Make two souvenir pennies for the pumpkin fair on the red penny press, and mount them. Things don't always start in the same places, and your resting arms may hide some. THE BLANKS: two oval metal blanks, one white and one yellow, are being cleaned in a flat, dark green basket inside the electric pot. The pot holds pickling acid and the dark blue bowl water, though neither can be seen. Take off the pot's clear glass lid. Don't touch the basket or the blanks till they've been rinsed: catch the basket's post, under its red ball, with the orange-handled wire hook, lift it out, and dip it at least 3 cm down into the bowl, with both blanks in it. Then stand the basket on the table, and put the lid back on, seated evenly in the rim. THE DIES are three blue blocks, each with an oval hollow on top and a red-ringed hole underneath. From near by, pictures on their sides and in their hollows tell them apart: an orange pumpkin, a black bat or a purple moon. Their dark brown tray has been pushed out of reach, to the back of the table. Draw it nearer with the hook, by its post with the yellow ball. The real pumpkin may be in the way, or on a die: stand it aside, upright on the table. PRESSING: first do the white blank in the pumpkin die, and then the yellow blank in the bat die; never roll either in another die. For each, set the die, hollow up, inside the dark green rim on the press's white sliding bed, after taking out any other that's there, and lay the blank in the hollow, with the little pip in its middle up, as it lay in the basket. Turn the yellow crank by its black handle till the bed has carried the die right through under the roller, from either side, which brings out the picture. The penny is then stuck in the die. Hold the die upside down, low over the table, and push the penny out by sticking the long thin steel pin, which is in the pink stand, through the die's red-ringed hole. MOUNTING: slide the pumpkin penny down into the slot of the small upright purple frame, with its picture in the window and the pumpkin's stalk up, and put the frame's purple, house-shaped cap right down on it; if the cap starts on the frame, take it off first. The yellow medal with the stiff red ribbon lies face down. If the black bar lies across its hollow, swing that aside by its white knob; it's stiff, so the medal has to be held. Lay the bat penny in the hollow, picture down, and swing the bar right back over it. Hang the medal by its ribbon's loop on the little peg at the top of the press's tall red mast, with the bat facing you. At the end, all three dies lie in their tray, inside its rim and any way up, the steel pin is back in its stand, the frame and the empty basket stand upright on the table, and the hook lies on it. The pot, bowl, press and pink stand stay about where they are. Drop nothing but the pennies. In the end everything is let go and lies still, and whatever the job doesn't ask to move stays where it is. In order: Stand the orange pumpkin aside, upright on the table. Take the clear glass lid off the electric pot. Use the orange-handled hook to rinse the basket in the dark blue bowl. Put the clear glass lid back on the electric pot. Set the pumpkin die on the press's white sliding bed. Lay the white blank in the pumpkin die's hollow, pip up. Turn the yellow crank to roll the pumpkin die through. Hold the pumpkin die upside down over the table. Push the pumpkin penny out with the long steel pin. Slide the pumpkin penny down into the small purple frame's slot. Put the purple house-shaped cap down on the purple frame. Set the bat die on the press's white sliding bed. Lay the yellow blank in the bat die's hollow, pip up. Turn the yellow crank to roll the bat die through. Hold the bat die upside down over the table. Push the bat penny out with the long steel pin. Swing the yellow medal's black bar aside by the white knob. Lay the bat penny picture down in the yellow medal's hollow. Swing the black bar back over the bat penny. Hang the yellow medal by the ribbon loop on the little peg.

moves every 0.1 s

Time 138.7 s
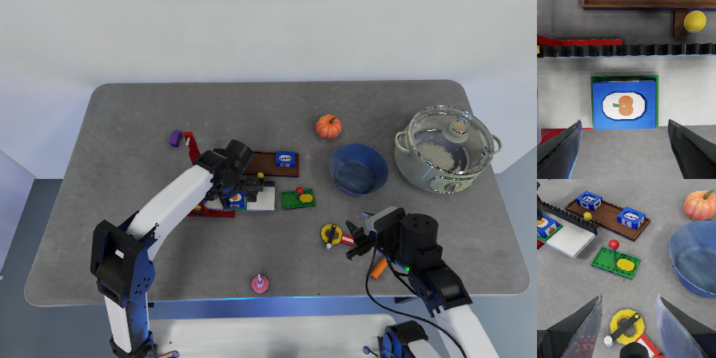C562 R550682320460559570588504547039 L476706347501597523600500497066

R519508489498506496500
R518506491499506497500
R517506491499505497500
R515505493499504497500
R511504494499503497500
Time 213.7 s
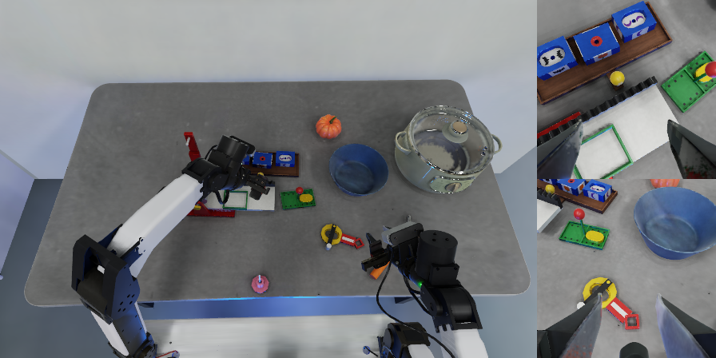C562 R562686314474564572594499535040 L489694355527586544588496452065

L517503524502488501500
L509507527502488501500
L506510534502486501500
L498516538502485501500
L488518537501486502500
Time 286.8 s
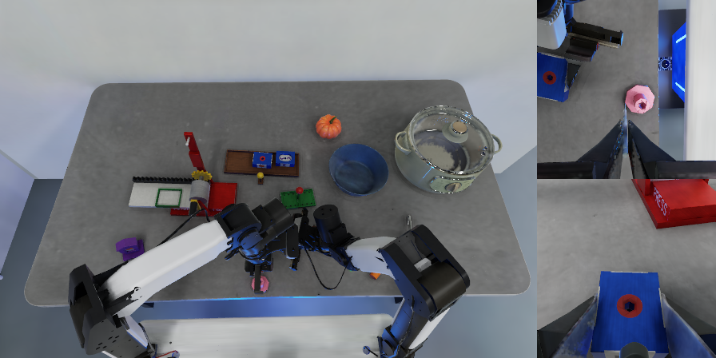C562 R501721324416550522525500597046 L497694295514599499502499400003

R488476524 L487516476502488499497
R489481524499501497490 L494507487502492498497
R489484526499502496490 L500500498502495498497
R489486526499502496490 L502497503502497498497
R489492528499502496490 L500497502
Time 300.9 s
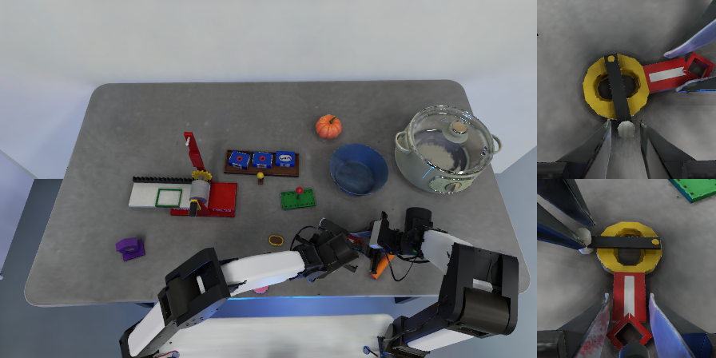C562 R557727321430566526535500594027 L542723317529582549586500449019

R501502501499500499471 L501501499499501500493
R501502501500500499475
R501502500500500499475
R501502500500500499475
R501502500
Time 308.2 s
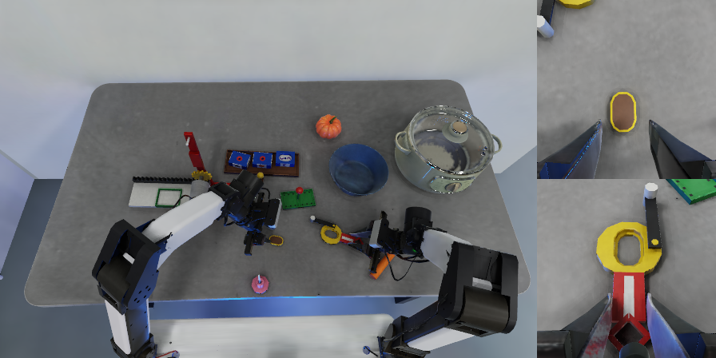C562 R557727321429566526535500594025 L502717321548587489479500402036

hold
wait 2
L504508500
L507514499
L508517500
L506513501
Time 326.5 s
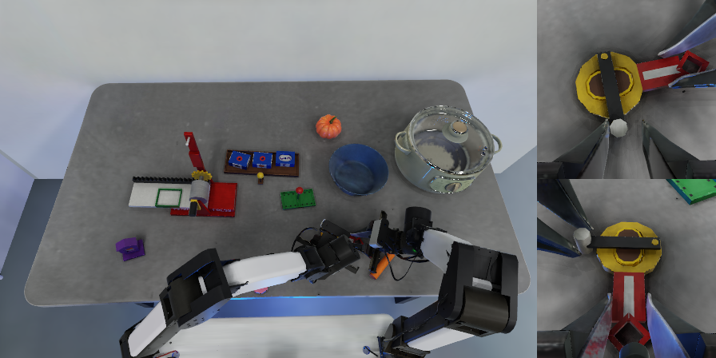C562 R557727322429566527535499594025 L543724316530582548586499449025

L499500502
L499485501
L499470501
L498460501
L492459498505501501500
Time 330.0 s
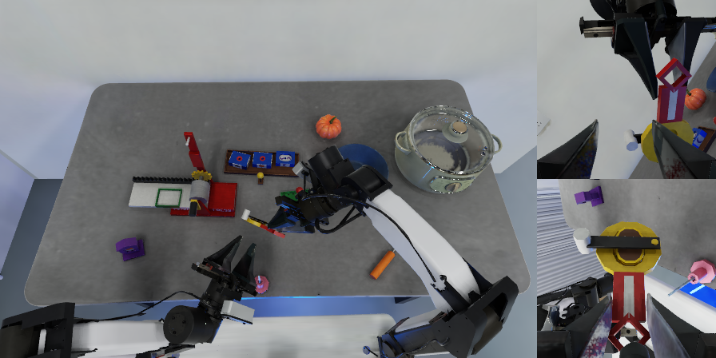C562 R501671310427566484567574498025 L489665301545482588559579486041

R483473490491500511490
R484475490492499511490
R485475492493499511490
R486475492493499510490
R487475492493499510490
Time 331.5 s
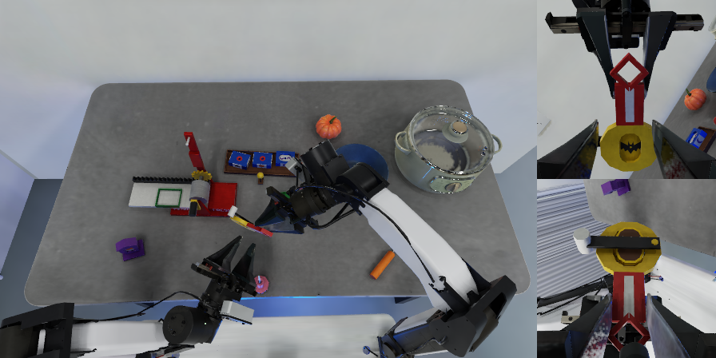C562 R495662307421557478560579486025 L489665301545482588559579486041

R499498498
hold
hold
hold
hold
L503500506
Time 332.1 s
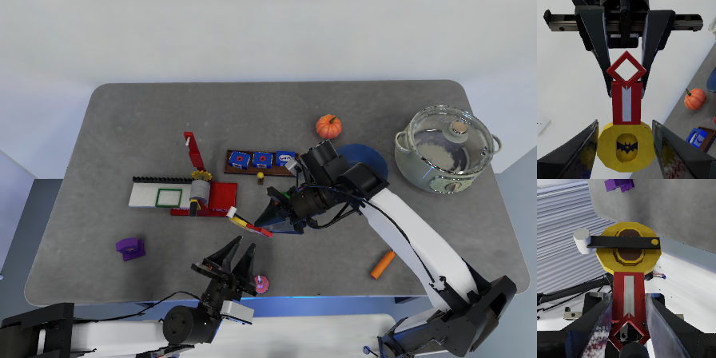C562 R495662307420556477559579486025 L489665301545482588559580486041

L506500510
L507499511500501500500
L505498508
L505497506
L505497506
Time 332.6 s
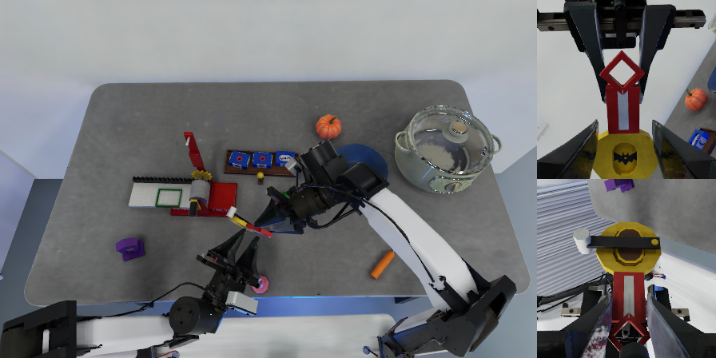C562 R495662307420556477559579487025 L491665305546482587558580486041

L504497507
L504497508
L504497508
L503498505
L502499502500500499460
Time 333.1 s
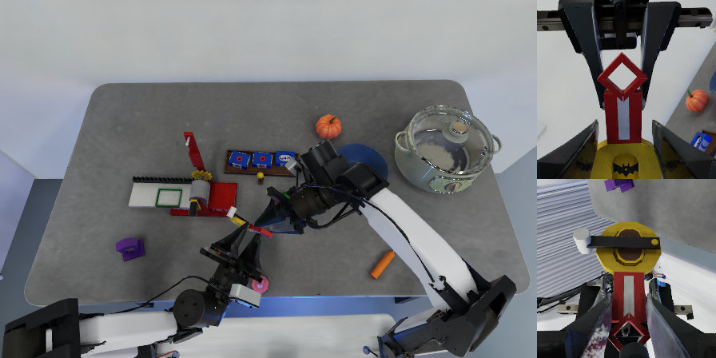C562 R495662307420556477559579486025 L492664308546482587558581486034

L501499501500500499460
L501498500500500499472
L501498500500500499475
L501498500500500499475
L501498500500500499475
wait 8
R499499499500500500516
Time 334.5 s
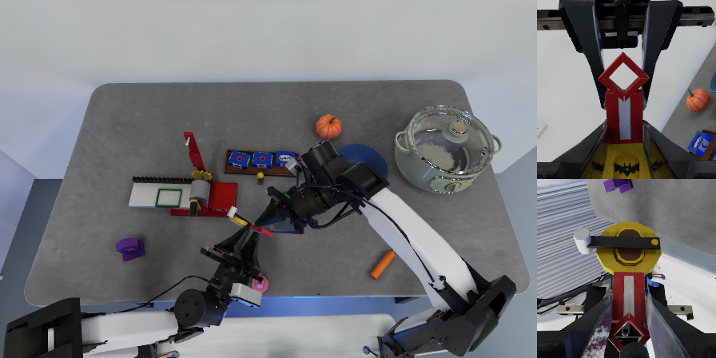C562 R495662307420556478559579486026 L492664308545483588558580486026

R499499499499500500516
R512492502500500499514 L499500501
R528488508501502497500 L494504504499498500490
R534486508501501497500 L492504505498497499490
R534499504506501493500 L484507514494495494490
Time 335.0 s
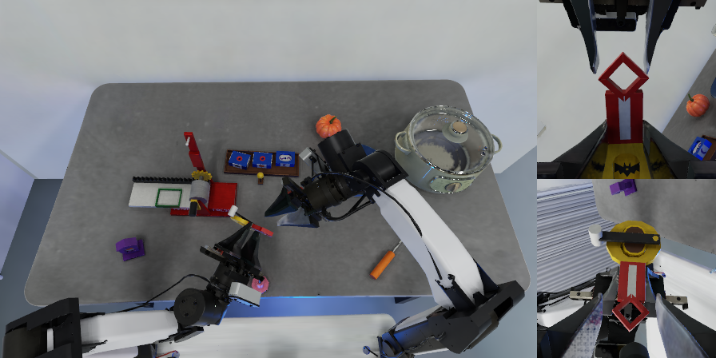C562 R502656309420556479559580488040 L492663309545481587561578485026

R534512501512501490500 L476510524491492490490
R536520501516502487500 L472513530488491487490
R536522502518502486500 L472514530488492486490
R524516503512501489500 L482511519492495491490
R523515504513502489500 L483510518491495491490
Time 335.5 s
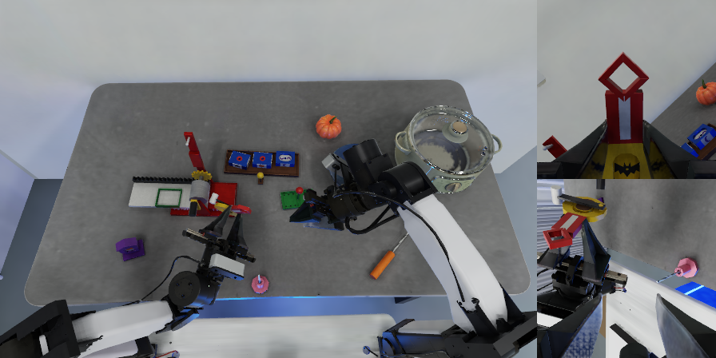C562 R515661310428569494569573504040 L482666320532486594577562483026

R529518504515502488500 L478510524489494489490
R524513503512502491500 L482509519492494492490
R524514504513502490500 L483510519492495491490
R529518504515503488500 L478510524490494489490
R523513504512503490500 L482508518492494492490
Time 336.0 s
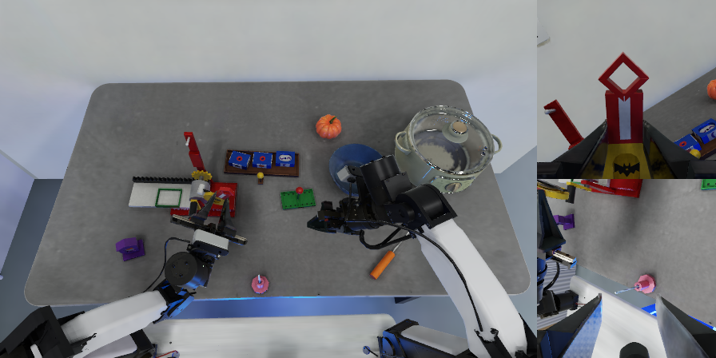C562 R525667310436576511577562517040 L473669330522493597588545483026

R524513505512502490500 L482510518491494491490
R529517504515502489500 L477511524490493488490
R536519504519503486500 L472511530488492486490
R536518505520503486500 L473512529487492485490
R536518506519503486500 L473513529487492485490
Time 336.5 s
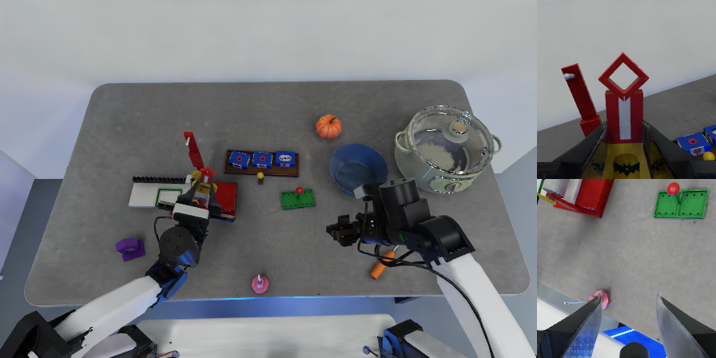C562 R537674311448579532585545528040 L462671342512504599597522488025

R536517505519503486500 L473515529486492485490
R525511504513502490500 L482511518491495491490
R525510504513502490500 L482511517491494491490
R528513504515503489500 L478510522490493489490
R524511503511503490500 L481508517492494492490
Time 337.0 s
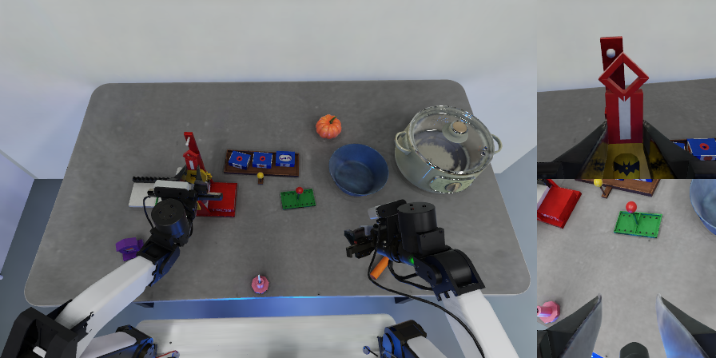C562 R548679312458575551590526535040 L453674352505517598600501495025

R523509504511503491500 L491508506495497497490
R524510503511503491500 L497505500
R524510502511503490500 L496503500
R516506503508502493500 L496502500
R514506502506502494500 L495501501
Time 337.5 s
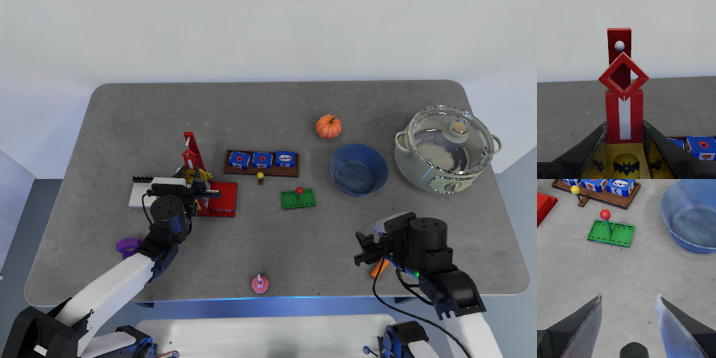C562 R555683313466570563592512537040 L452676353505520598600499495025

R515505502506502494500 L496501501
R515505501506502495500 L497501500
R513505501505502495500 L498501500
R510505501504502496500
R510505501504502496500
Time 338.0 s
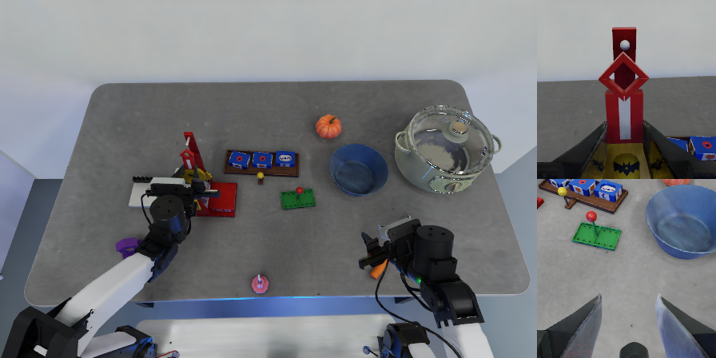C562 R559685314470566569593504537040 L452676353504520598600499496025

R512504501505502496500
R510503500504502497500
R506502500502501498500
R504502500
R504502500
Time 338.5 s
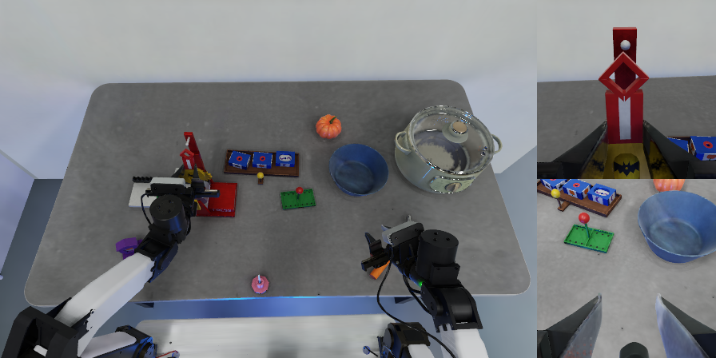C562 R562685314471563572593501537040 L451676353504520598600499496025

R504502499
R503502499
R503502500
R503502500
R502501500
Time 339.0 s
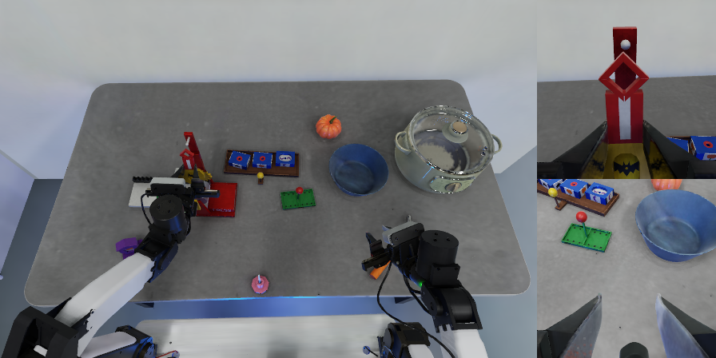C562 R562686314472563572593500536040 L451676353504520598600499496025

hold
hold
hold
hold
L501490501
L501481502
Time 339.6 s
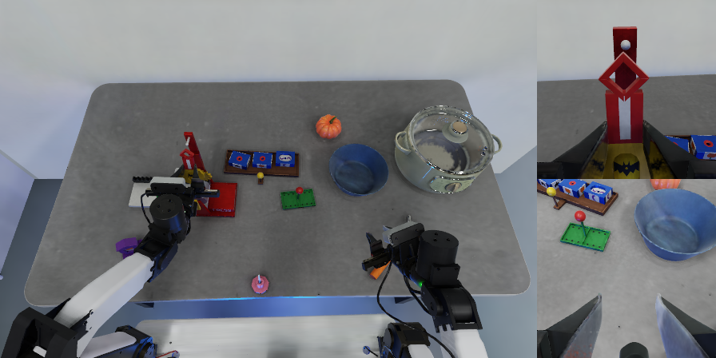C562 R562686314473564572594500535040 L451674353504520598600500496025

L502482504
L502491506
L502500509
L501500511
L502498508
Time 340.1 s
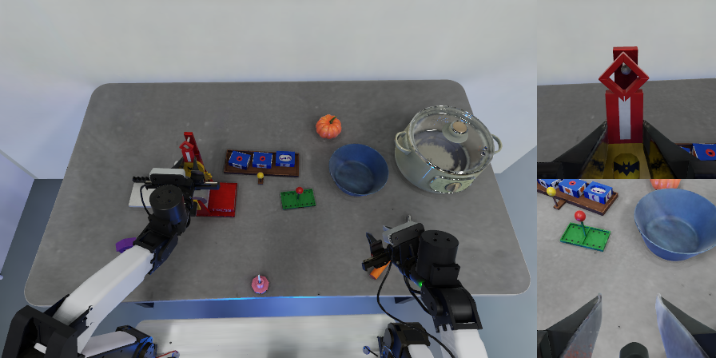C562 R562686314473564572594500535040 L451672357503521598600500497025

L502497508
L502498508
L502498509
L502497507
L502499505
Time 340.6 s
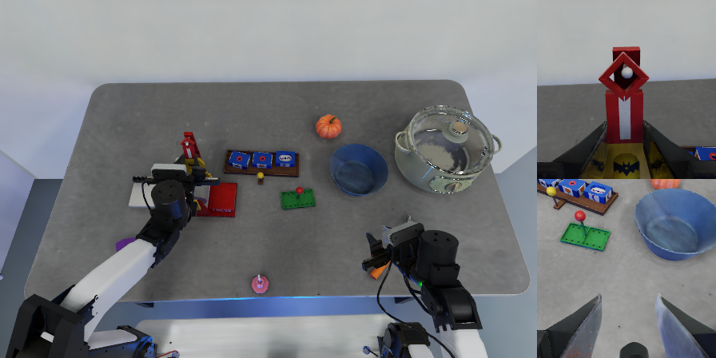C562 R562686314473564572594500535040 L451673360503521598600500497025

L502501503
L502501502
L502500501
hold
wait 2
L501500500500501500519
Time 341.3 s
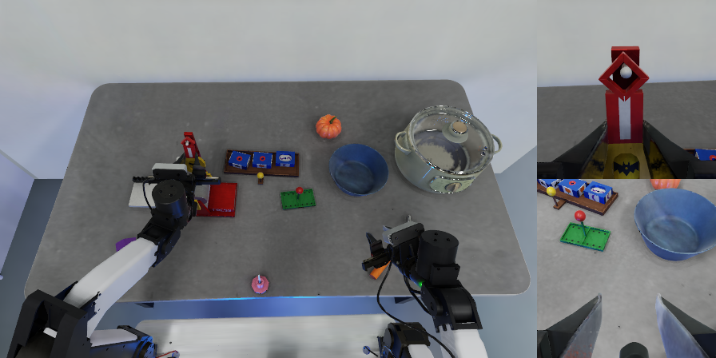C562 R562686314473564572594500535040 L452674360503520598600500497026

L501500500500501500519
L501500500500500500516
hold
hold
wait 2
L499500486
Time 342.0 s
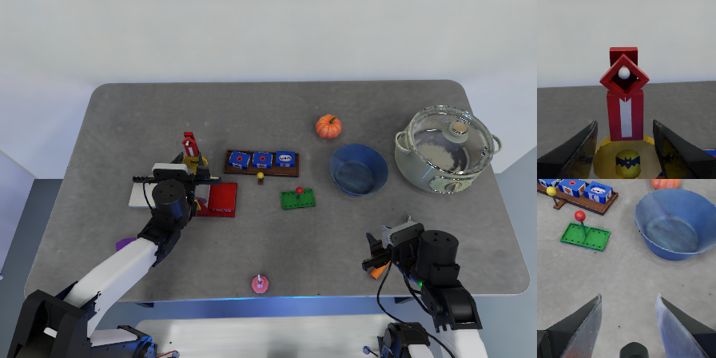C562 R562686314473564572594500535040 L452673360504520598600500496043

L498501472
L491501465
L485502467
L485502473
L486502478
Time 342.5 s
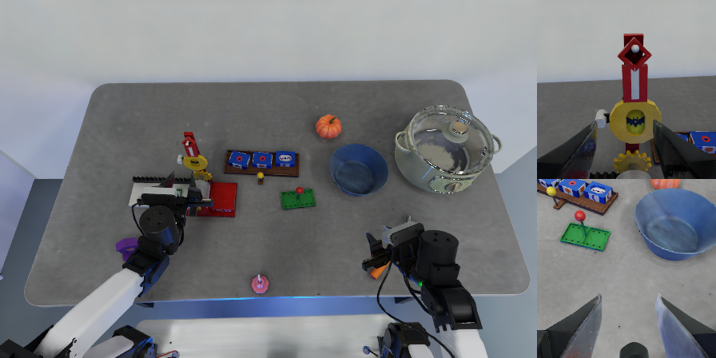C562 R562686314473564572594500535040 L448673345504519598600500496043

L486503482
L487503485
L491503488
L493503490
L494502492
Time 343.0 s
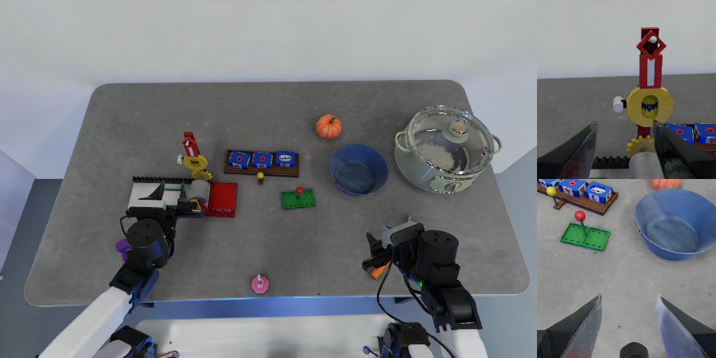C562 R562686314473564572594500535040 L443673339503519598600499497043

L494502493
L495502493
L495502493
L495502493
L496502495
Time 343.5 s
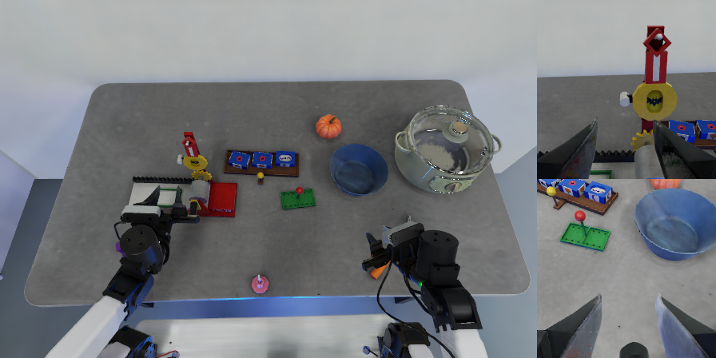C562 R562686314473564572594500535040 L441673336503519598600499497043

L498503497
L499502499
L499502499
hold
hold
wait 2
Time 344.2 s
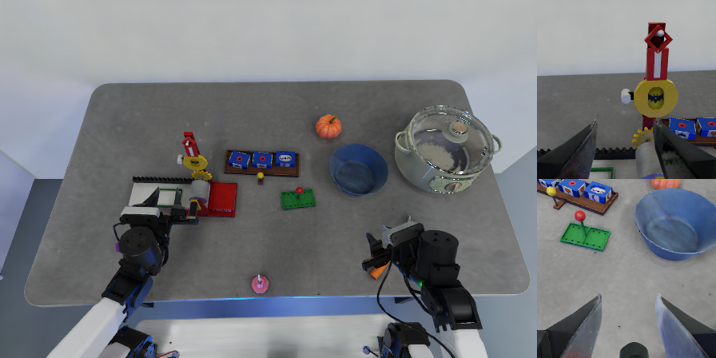C562 R562686314473564572594500535040 L441673336503520598600500497043

hold
hold
hold
hold
hold
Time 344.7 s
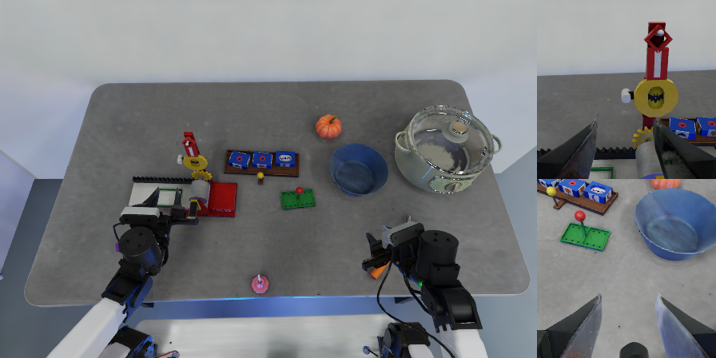C562 R562686314473564572594500535040 L441674336503520598600500497043

hold
hold
hold
hold
hold
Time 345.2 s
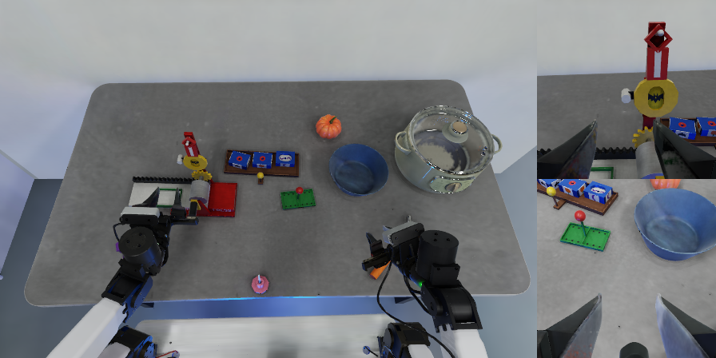C562 R562686314473564572594500535040 L441674336503520598600500497043

done
